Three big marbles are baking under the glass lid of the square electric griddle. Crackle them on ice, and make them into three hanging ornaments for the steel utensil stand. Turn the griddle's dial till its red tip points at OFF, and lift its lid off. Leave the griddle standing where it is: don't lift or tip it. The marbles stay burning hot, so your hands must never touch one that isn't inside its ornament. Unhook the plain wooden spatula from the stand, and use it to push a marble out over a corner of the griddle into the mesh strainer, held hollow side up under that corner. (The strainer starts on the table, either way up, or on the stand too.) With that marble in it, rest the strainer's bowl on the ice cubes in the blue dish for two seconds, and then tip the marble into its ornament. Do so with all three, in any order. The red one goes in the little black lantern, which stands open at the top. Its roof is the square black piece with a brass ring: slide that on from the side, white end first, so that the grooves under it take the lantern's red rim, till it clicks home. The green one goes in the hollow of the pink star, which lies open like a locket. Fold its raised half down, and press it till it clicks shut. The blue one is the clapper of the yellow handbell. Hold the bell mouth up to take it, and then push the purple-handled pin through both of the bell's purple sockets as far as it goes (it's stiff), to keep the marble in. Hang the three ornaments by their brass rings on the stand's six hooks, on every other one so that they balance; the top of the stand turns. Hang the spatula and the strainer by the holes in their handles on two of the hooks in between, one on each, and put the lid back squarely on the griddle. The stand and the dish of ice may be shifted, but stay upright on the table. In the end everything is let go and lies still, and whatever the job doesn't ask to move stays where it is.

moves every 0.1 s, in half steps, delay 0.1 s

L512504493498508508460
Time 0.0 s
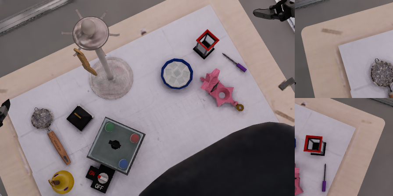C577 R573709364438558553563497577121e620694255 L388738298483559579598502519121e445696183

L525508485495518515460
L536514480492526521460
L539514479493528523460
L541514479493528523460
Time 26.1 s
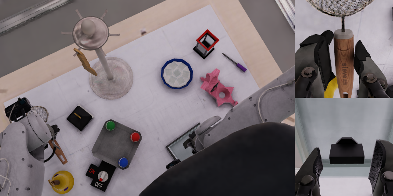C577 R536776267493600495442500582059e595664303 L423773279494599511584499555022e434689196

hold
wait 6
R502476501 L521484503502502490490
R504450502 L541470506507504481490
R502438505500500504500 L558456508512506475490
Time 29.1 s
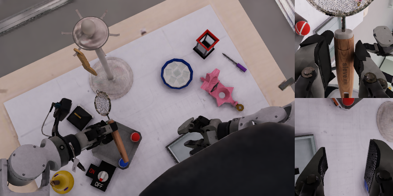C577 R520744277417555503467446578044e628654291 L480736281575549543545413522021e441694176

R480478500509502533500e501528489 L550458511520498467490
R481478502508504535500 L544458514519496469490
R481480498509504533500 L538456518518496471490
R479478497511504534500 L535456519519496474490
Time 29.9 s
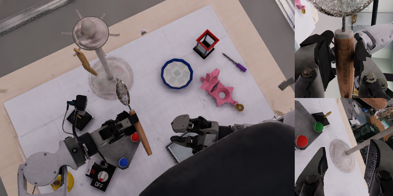C577 R512731278401506513504425566044e623667288 L492724286584517551518402504021e449698176

R486482496521504530500e494554466
R491484500522506528500
R492488498525502523500
R493488501527500522500
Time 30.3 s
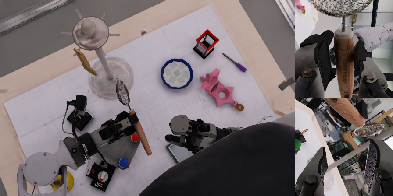C577 R510726277402484512520417551044e621676282 L492724285584517551518402504021e449698176

R500494504530500516500
R502500505532498511500
R501500507533494505500
R498502508535490501500
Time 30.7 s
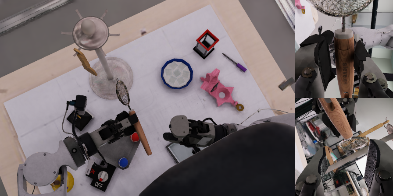C577 R509725277404473502526409532044e623682274 L492724285584517551518402504021e449698176

R497502507533488496500e507502490
R494502508533486491500e511498492
R493500506527486489500
R489498504521484488500
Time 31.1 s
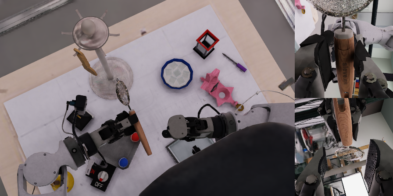C577 R508726276403480486518402512044e623682274 L492724285584517551518402504021e450698176

R488494506515490492500
R495494506508496497500
Re502506490
Re503508488
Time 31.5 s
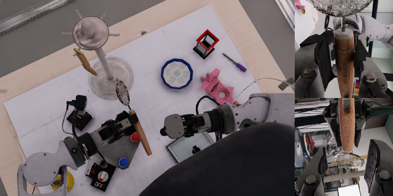C577 R507726277403486479513401506044e624680275 L492724285584517551518402504021e450698176

hold
hold
hold
hold
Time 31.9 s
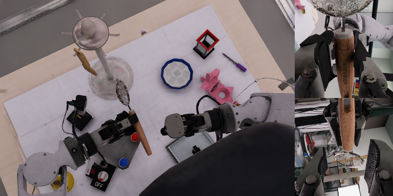C577 R507725277403485480514401507044e624682274 L492724285584517551518402504021e450698176

hold
R479496497
R461492495501502503500
R452486493
R457488493
R465490495e487520485
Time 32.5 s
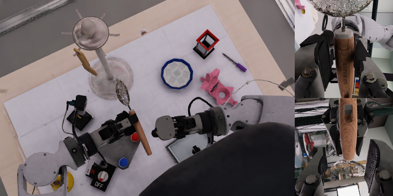C577 R500725276403485480514401506044e621684274 L492724285584517551518402504021e450698176

R478492499e494516484
R484494497
R485496495
R484494497
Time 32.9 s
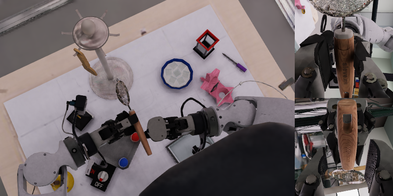C577 R496724275403485480515401506044e619687272 L492724285584517551518402504021e450698176

R483494499
R483494499
R483494499
R487496500e494510488
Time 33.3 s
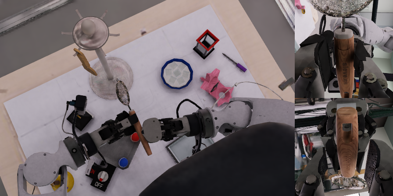C577 R493723274403484480515401506044e618688272 L492724285584517551518402504021e450698176

R491496500e498508490
hold
hold
hold
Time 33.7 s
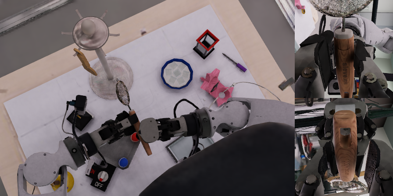C577 R491723274403484480515401506044e617689271 L492724285584517551518402504021e450698176

R500500500500502500464
R500500500500502500464
R500500500500500500476
R502500501502500501487
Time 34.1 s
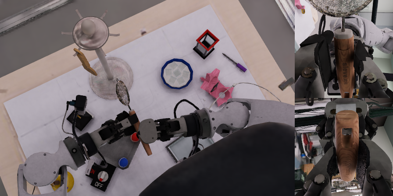C577 R491723274403484481515401506023e617689271 L492724285584517551518402504021e450698176

R502500501502500501487
R500500500500500500487
hold
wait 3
L499500502500500500525
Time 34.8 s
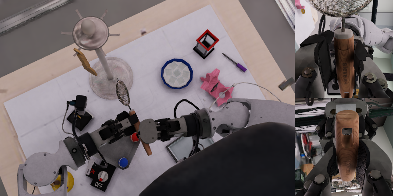C577 R491723274403484481515401506023e617689271 L492724285584517551518402504021e450698176

L499500502500500500525
L500500500500500500518
hold
hold
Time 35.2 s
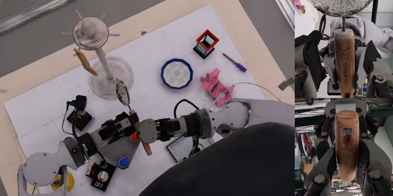C577 R491723274403484481515401506023e617689271 L492724285584517551517402504044e449698176

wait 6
L483496490
L466492479
L455492474
L461494475
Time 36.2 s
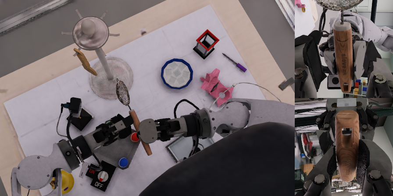C577 R491723274403484481515401506023e617689271 L487723282584517551517402504044e447697174

L467496480
L482498487
L485498491e478488490
L485498489e476486489
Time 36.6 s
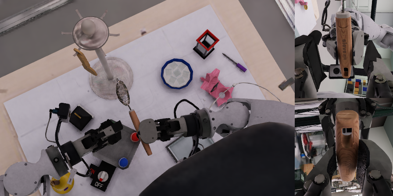C577 R491723274403484481515401506023e617689271 L482721280584516552517401504044e445695171

L485500489
L489498490
L489498490
L486500491
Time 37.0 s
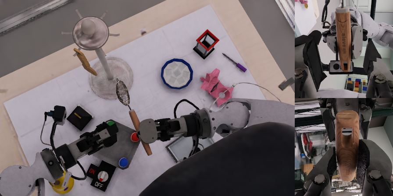C577 R491723274403484481515401506023e617689271 L479721278584517551517402504044e442693170

L486498491
L490500493e481488493
L495502496e485490495
L502504496
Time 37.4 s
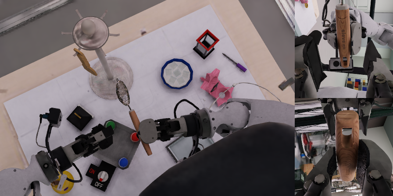C577 R491723274403484481515401506023e617689271 L477721277584517552517402504044e440692169

hold
hold
L494496508506500510491
L483492516514500518491
L477484525522500524494
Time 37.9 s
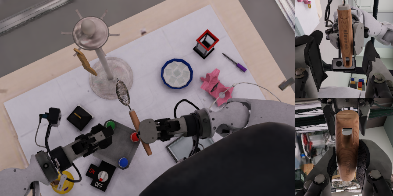C577 R491723274403484481515401506023e617689271 L476720278583520552523403499037e439691169

L475484530525498527500
L477480534527498528500
L479478534527500528500
L480476537526500530500
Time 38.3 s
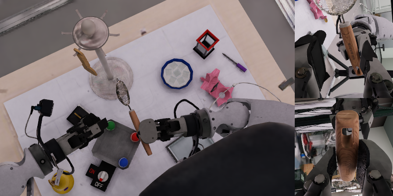C577 R491723274403484481515401506023e617689271 L472718283579525556540409485036e437691171

L479476539526498530500
L479474539527500528500
L482474538527500528500
L479470539527498528500
